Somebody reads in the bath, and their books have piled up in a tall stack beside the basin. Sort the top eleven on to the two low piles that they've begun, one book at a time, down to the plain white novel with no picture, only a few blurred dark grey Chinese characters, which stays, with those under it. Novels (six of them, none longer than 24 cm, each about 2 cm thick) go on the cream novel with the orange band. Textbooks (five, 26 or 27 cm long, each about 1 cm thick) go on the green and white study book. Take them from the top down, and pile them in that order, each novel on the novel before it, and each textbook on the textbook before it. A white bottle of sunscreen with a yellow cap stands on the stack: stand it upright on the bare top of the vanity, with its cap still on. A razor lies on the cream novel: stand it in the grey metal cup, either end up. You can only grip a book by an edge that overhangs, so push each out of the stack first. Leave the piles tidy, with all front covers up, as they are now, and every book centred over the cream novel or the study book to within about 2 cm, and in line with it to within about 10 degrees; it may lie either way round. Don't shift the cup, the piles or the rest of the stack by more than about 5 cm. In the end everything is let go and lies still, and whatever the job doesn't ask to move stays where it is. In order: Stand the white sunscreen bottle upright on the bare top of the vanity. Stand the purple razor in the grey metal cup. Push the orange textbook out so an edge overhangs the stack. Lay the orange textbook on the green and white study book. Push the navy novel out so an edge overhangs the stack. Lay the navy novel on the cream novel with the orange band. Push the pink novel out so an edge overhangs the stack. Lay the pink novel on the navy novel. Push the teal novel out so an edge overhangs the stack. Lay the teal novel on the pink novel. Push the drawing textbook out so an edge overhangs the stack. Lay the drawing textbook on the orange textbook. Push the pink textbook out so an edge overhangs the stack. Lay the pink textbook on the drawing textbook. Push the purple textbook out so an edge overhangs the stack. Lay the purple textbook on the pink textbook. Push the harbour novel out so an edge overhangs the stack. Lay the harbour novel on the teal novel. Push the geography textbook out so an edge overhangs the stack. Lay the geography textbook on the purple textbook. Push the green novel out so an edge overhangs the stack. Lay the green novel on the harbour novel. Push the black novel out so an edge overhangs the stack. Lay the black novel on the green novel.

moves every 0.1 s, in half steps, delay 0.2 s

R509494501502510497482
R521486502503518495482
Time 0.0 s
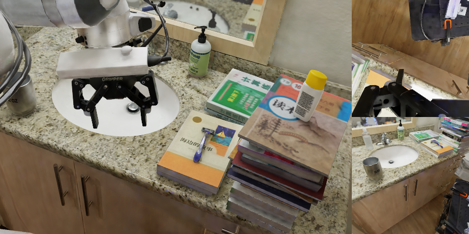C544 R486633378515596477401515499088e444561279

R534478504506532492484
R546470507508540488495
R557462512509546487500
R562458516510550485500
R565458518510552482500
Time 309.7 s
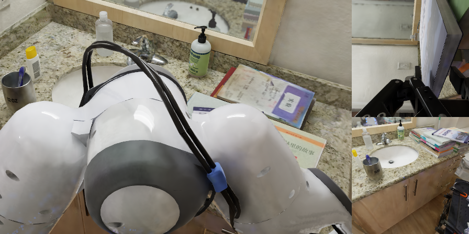C544 R548670384459503591504600499046e499578322

R497496491502494501500
R500498493
R501498496
hold
hold
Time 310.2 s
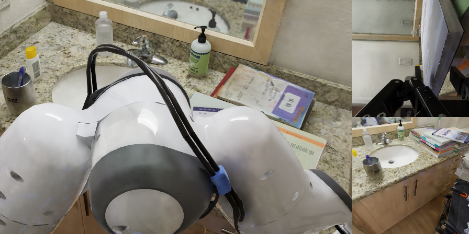C544 R547669382455502590504600500046e500579322

hold
hold
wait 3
R499500502500500500460
R499500504500500500460
R499500504500500500460
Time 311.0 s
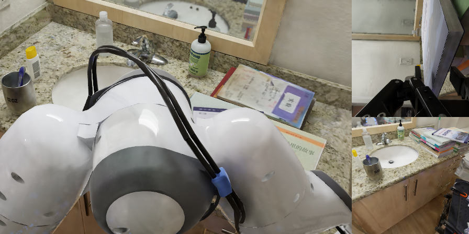C544 R547669382455501589504600500043e500579322

R499500504500500500467
R501500503500500500478
R501500503500500500486
R501500503500500500486
R501500503500500500486
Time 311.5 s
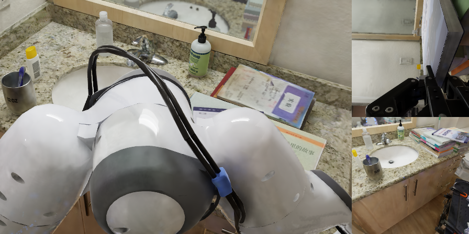C544 R547669383455501589504600500014e499578322

R500476500
R499450497
R495418494492488497490
R487390487487478494490
R481380482481466492490
R475382480478458490490
R472396484478456490490
R471410485476454489490
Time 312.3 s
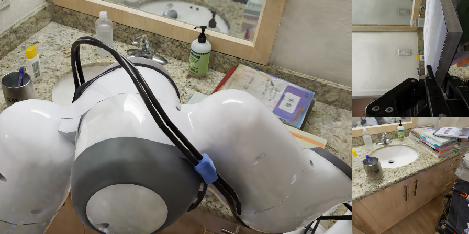C544 R546657381443511582506599491014e495575322

R469422496476454489490
R466428504477454487490
R462430517478454485490
R458430527480452484490
R453432538481452482490
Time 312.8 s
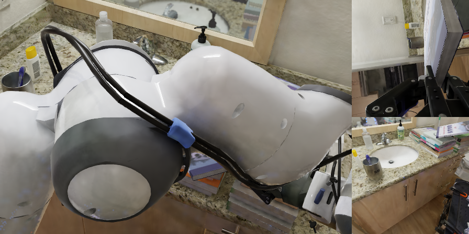C544 R541646380425529559519595477014e490571325

R449432543480454479490
R447434549481454478490
R445434552481454478490
R445436557482454476490
R442438560484456477490
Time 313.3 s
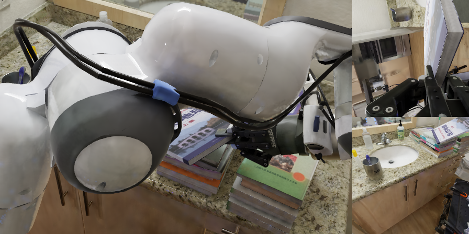C544 R532638389417547529540587471014e486570331

R445442559485456475490
R448442559485456475490
R455444552486454474490
R461444546488454475490
R469446539490454476490
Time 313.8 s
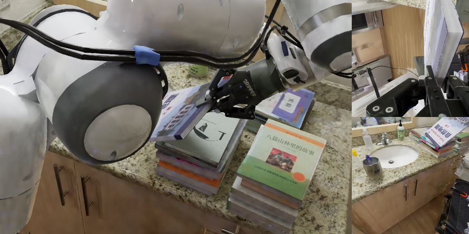C544 R522631401423563499562575476014e481569339

R476450535490454476490
R488454528492452476490
R496458524494452477490
R504460515497450476490
R509460508499448477490
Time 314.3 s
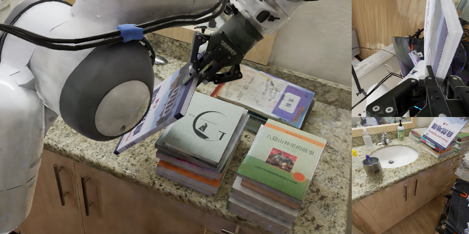C544 R516623408440576474580559490014e476570345

R514460500500446478490
R517460492502446479490
R523462484503446481490
R526462476506446480490
R528462476508444481490
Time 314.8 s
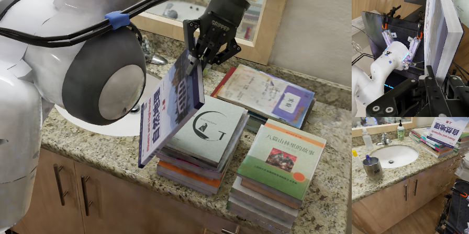C544 R520618408468584456589543517014e471569349

R525464474508444481490
R520470475507442483490
R517474475503440485490
R511478481501438488490
R509482487498436492490
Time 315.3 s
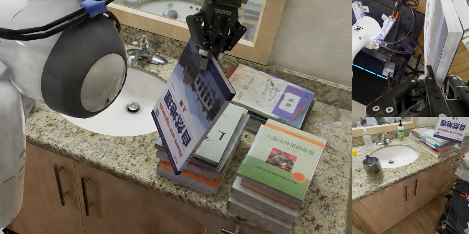C544 R526613407491588453585531542014e466566346

R503486499497436498490
R500488507493436500490
R495492521488438507490
R492494533486438510490
R490500547479440513490
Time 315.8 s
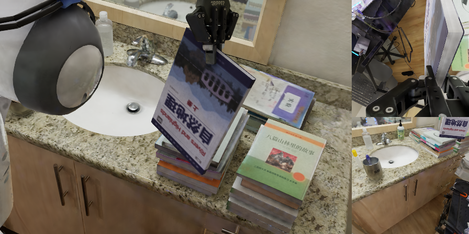C544 R527610408511586451567530568014e460563343

R494506559478440511490
R499510569473442511490
R502512579472442510490
R504514583470444509490
R504514583468446507490
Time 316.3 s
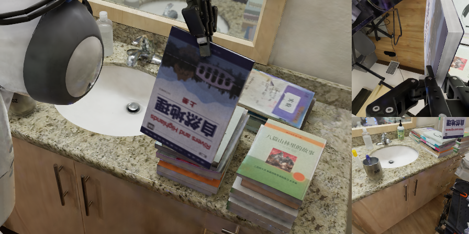C544 R525612418525581446540542582014e459565348

R503514584468446505490
R502514583466448504490
R503514584464448502490
R502516586464448502490
R504518587466448501490
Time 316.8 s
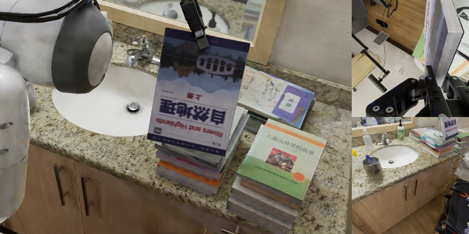C544 R525618432542571443514556581014e459572360

R505518588464448500490
R508520592465448498490
R509520593465446498490
R511522594466446496490
R512522596465446495490
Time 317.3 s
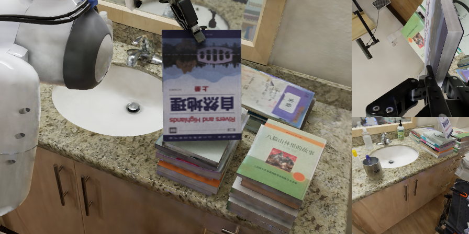C544 R524624447560559446493571570014e457580369

R514520589466450494490
R515518578467456495490
R514512568470462494490
R513500545478472497490
R515496539481476497490
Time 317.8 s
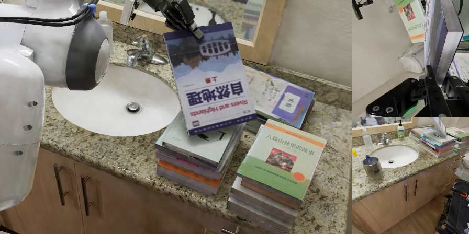C544 R526631462575549456480581554014e455586375

R514492533481478497490
R514490533481478497490
R513492531482480495490
R511494529482482495490
R511494527483482496490
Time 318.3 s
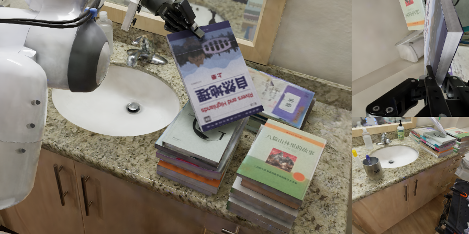C544 R527634467580545461476585547014e455588377

R511492527483482496490
R511492527485482494490
R509488518485486494490
R508486513486488495490
R506484509488490497490
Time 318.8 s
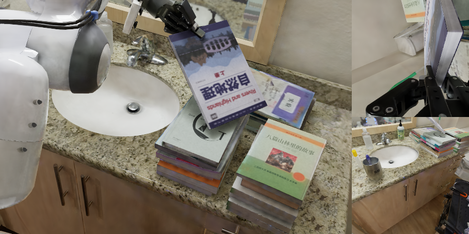C544 R528635470583543464474586543014e455589378

R506482509488490497490
R507480507488490497490
R505480506488492497490
R504484505491494496490
R501488503494496498490
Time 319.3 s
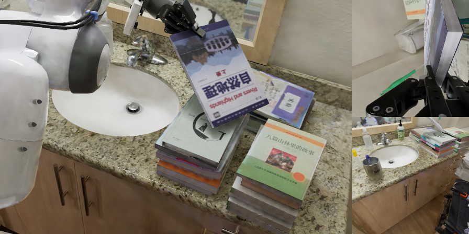C544 R529635471584541465474588540014e455590378

R501492503
hold
hold
hold
hold
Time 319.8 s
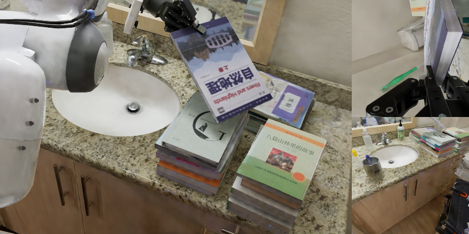C544 R529633471585539465474589537014e454590378

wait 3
R508512520497494498490
R515522542495490494490
R527534564491484489490
R535544580488482485490
R536548582487482484490
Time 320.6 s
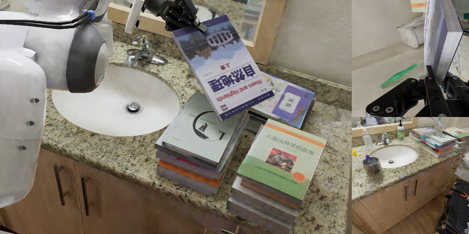C544 R531634475587537469474590534014e454592380

R540552583487480484490
R544552581485480483490
R546550578487480484490
R554554566485478483490
R560558558486478481490
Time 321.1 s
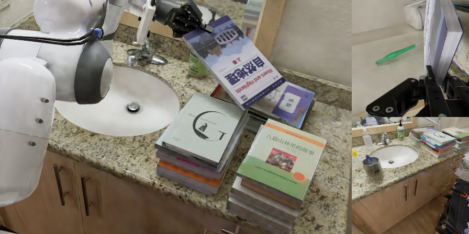C544 R538643489594526479479595522014e455604386

R562558547486478481490
R569560523487480484490
R574562502488480485490
R576560484489482488490
R572568472491484489490
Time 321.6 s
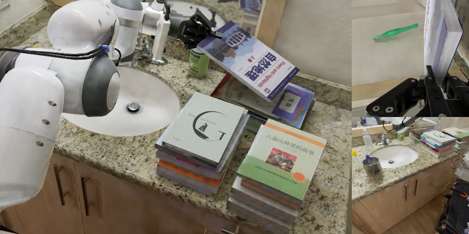C544 R549652497599514491487599510014e458613389

R565574465492486490490
R550568466496488492490
R533566469498492496490
R519562476
R512556482
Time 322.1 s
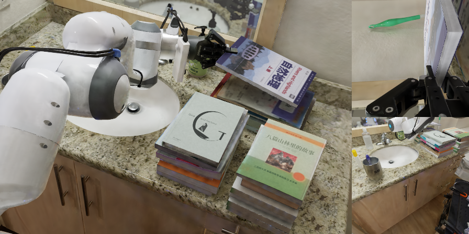C544 R561664493600506499494600502014e462614388

R509550487504498501490
R508546488
R510540490
R510536490
R510534490506500499490
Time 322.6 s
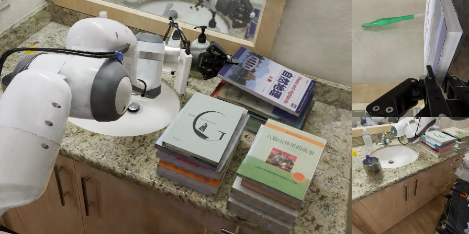C544 R561671492600506501494600501014e463615388

R508532491506500499490
R508534491506500499490
R507528493507500500490
R509522494507500500490
R509516494507500500490
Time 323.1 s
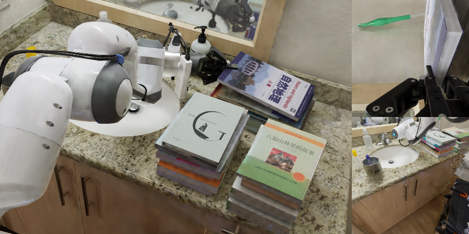C544 R562675492600506501494600500014e463617389

R509512494506500499490
R509512494506500499490
R507512493506500499490
R506512495
R503510495
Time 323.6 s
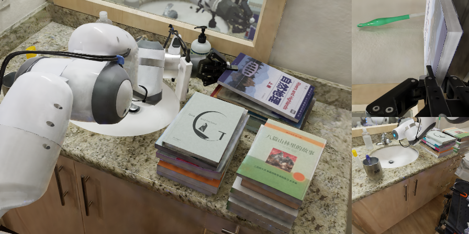C544 R562675491600506502494600502014e463617389

R502506497
R502504497
R499504497
R499504497
R504492498497502508540
